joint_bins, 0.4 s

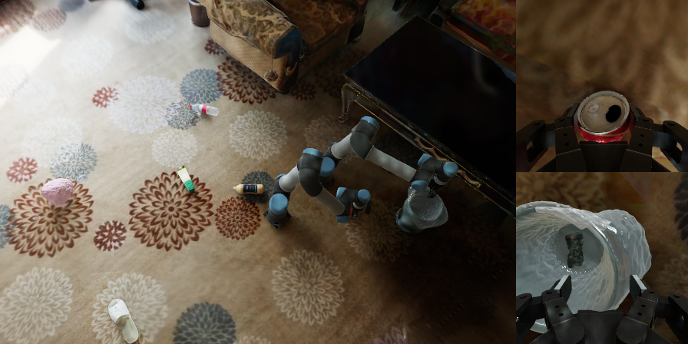R joints -343 -72 74 -92 -90 -195, -552 -518 317, 0 0 -100, 53 -85 0, 68. L joints 37 -71 120 -139 -90 3, -319 -192 27, 0 1 -100, -55 83 0, 50. Camera -600 867 2345, 36 -29 -89, -64 -77 0

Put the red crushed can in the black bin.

128 128 128 128 128 128 204 128 128 128 128 128 128 31
